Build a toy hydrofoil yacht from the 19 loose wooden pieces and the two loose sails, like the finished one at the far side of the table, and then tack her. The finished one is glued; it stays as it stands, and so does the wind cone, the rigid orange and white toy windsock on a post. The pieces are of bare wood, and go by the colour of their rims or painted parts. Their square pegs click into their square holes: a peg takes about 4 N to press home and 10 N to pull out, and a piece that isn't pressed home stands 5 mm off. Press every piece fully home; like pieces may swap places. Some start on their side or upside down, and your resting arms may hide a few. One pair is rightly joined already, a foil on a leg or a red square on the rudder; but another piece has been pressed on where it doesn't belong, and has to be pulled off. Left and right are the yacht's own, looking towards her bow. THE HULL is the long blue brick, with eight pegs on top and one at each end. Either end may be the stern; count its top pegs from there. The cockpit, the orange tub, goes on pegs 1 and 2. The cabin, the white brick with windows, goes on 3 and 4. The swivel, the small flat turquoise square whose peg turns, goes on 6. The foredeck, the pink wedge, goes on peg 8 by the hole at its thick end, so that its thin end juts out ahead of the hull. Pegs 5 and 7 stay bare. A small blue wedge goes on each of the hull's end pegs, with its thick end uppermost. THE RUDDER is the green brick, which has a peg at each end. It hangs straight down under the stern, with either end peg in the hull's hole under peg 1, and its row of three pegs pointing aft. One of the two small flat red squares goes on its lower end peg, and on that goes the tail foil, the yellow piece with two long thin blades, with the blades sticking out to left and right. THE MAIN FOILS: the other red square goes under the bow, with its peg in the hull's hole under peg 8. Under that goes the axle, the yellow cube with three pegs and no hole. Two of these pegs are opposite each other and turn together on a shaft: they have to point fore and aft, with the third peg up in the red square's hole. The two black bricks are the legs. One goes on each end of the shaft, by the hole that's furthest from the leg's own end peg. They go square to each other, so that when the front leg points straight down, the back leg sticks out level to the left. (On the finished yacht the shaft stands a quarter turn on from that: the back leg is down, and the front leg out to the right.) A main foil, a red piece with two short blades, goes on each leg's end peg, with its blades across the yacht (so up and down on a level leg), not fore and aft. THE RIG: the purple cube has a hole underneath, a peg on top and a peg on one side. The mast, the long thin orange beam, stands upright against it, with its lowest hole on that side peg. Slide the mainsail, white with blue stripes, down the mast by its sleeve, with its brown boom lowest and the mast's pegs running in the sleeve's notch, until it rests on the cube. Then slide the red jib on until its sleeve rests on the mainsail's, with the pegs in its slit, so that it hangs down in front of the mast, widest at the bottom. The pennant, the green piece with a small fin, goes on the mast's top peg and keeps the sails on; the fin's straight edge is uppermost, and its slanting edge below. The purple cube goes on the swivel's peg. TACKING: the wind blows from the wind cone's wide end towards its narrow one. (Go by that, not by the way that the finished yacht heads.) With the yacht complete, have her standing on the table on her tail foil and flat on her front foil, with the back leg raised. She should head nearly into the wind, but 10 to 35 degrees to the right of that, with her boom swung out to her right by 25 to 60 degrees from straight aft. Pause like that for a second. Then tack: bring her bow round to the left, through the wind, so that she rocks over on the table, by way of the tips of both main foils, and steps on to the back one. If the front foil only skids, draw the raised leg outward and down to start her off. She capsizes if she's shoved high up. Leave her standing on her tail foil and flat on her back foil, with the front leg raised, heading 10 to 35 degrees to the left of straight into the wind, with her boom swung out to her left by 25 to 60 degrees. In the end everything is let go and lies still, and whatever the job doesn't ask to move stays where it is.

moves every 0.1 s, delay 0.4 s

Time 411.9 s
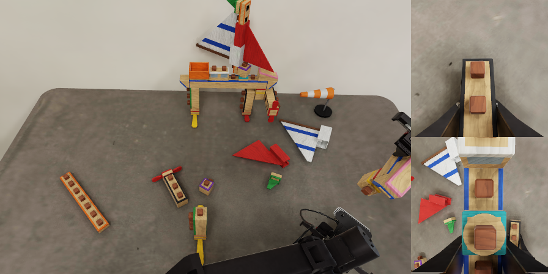C550 R597605329503587549568534435031 L590675316551572547567501426031

R489507524508490502490 L486469482497512500490
R488509524508489502490 L479474483497512500490
R486510525509488503490 L476472482496513500490
R491505517506492502490 L489476488498509498490
R490504516507492502490 L487478494498509497490
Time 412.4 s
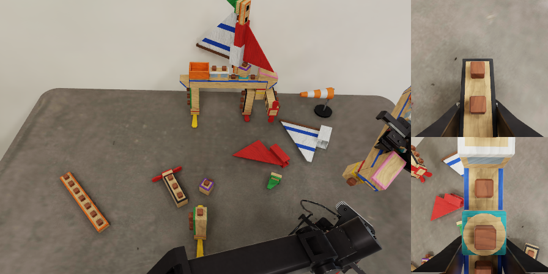C550 R593609338494583556574541447031 L584665311552577538558502419031

R488506517508490502490 L476482497497511498490
R484508520509488503490 L469477501497513498490
R488503515507491502490 L485477501499509496490
R488503513508491502490 L486480499499509495490
R487505513509490502490 L478482497497511496490
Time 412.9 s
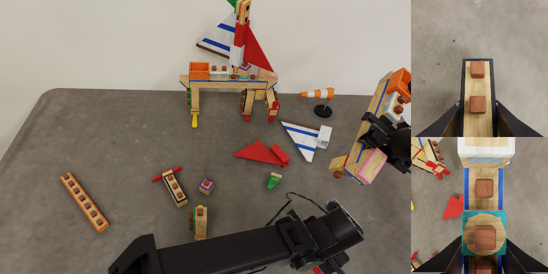C550 R589614346483577562579548462031 L571659307553581525545498411031

R483506515510488502490 L471477500497513495490
R488500512508491502490 L482479503499509495490
R487500511508491502490 L483482497499510494490
R486504510509490502490 L477483492498512494490
R482507510510487502490 L470478494498513493490
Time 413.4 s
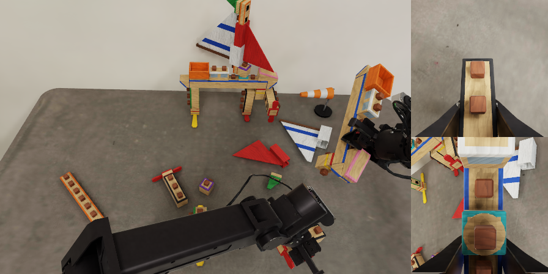C550 R583619352473570566583552479031 L558652311557581515533494406031

R487502508508490502490 L482480498500509493490
R487500507509490501490 L482483493500510493490
R485502506510490501490 L476483489499512492490
R481505506510487502490 L469478490499513490490
R486499505508490502490 L482482494500509492490
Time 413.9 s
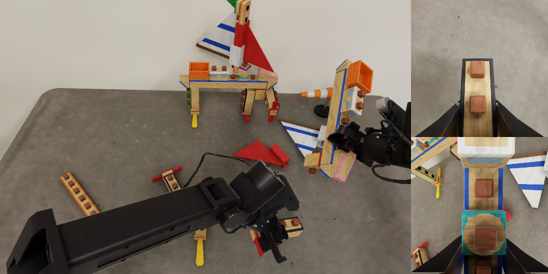C550 R578622355463562569583555495031 L545647313562578506521491403031

R484499504510489502490 L488480502500511490490
R481504502512487502490 L487477510500515488490
R481503501511487502490 L487477512500513489490
R483499500511488502490 L495477516501511489490
R483498500511488502490 L501479519501511489490
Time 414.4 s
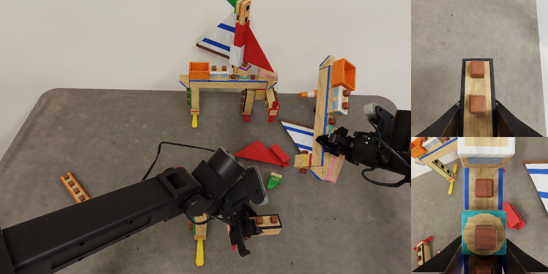C550 R574625357454555570583554512031 L534643311569573496506488401031

R481501498511487502490 L501478527501511488490
R486498498509490501490 L501483515501508491490
R486498497509489501490 L500484513501508491490
R483499496511487501490 L499481519501508489490
R481499494511487502490 L497481522501507489490
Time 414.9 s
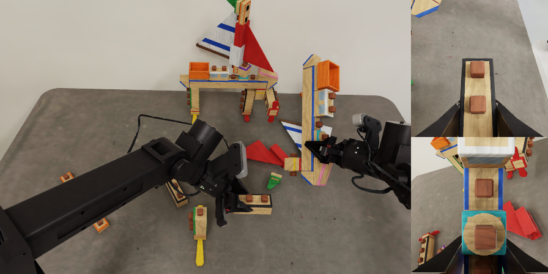C550 R566629357443544569579552532031 L530636325577563487492489401031

R480498492513485502490 L493483523501506489490
R478496491515484502490 L493481522502507487490
R476494490517482502490 L493484520502507487490
R476492489517481501490 L492487519502506487490
R478489488517481501490 L497492510502505490490
